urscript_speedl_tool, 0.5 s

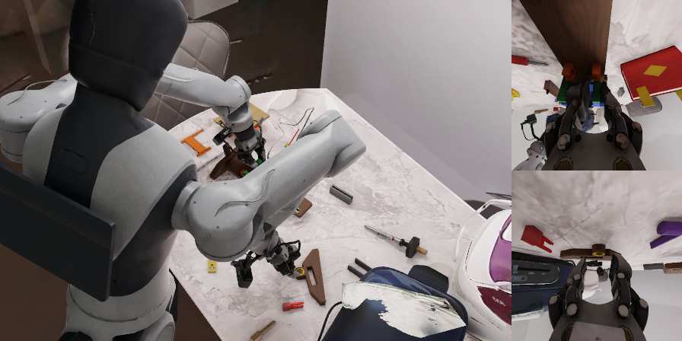R 99 1357 958, 50 86 9, -18 0 98, 45. L 11 1325 1297, 33 94 -13, 70 -15 70, 13. Camera 1398, 0 72 69, 100 0 0

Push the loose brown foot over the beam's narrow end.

speedl(in_tool([0.009, 0.001, 0.039, 0.00, 0.01, 0.00]), a=5) # right
rq_move(159) # right
speedl(in_tool([0.000, 0.000, 0.000, 0.00, 0.00, 0.00]), a=5) # left
rq_move(255) # left
